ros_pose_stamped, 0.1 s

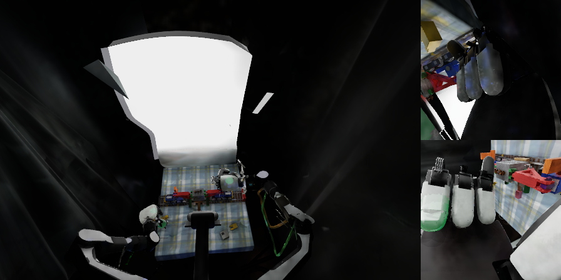R 548 -98 167, 36 27 -89, 27 -95 -18, 90, tips 47 137 67, 57 20 76, 27 85 -6, 44 78 -15, 57 75 -29. L 379 234 31, 41 -65 -64, 85 53 0, 36, tips 37 -103 73, 42 -44 79, 19 -77 4, 34 -75 -9, 48 -74 -22. Camera -47 -45 1183, 64 0 -77, -3 -100 -3
right_pose: {position: {x: 0.5481, y: -0.0976, z: 0.1667}, orientation: {x: -0.966, y: -0.113, z: -0.200, w: 0.117}}
right_gripper: {position: 0.0899}
right_thumb: {thumb_x: 0.0474, thumb_y: 0.1371, thumb_z: 0.0671}
right_index: {index_x: 0.0572, index_y: 0.0197, index_z: 0.0760}
right_middle: {middle_x: 0.0273, middle_y: 0.0849, middle_z: -0.0059}
right_ring: {ring_x: 0.0441, ring_y: 0.0783, ring_z: -0.0151}
right_little: {little_x: 0.0573, little_y: 0.0754, little_z: -0.0291}
left_pose: {position: {x: 0.3793, y: 0.2341, z: 0.0313}, orientation: {x: 0.438, y: 0.793, z: -0.207, w: 0.371}}
left_gripper: {position: 0.0360}
left_thumb: {thumb_x: 0.0374, thumb_y: -0.1029, thumb_z: 0.0728}
left_index: {index_x: 0.0415, index_y: -0.0442, index_z: 0.0794}
left_middle: {middle_x: 0.0193, middle_y: -0.0766, middle_z: 0.0038}
left_ring: {ring_x: 0.0343, ring_y: -0.0754, ring_z: -0.0086}
left_little: {little_x: 0.0481, little_y: -0.0743, little_z: -0.0223}

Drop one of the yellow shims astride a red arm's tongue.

right_pose: {position: {x: 0.5478, y: -0.0974, z: 0.1666}, orientation: {x: -0.966, y: -0.113, z: -0.199, w: 0.117}}
right_gripper: {position: 0.0950}
right_thumb: {thumb_x: 0.0475, thumb_y: 0.1367, thumb_z: 0.0672}
right_index: {index_x: 0.0573, index_y: 0.0202, index_z: 0.0759}
right_middle: {middle_x: 0.0273, middle_y: 0.0849, middle_z: -0.0060}
left_pose: {position: {x: 0.3785, y: 0.2359, z: 0.0229}, orientation: {x: 0.437, y: 0.795, z: -0.207, w: 0.367}}
left_gripper: {position: 0.0290}
left_thumb: {thumb_x: 0.0376, thumb_y: -0.1012, thumb_z: 0.0725}
left_index: {index_x: 0.0416, index_y: -0.0459, index_z: 0.0788}
